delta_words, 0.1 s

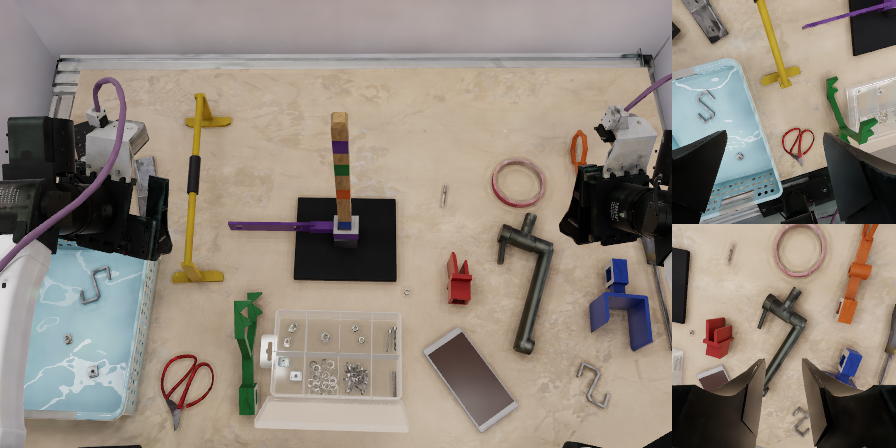R 326 796 350, -23 79 56, 97 14 20, 36. L -281 758 319, 23 87 43, 95 -12 -28, 89. Camera 983, -2 92 40, 100 2 0

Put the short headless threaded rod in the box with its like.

R left 34 down 24 away 54 tipnear 9 cw 11 tipright 1 close 11
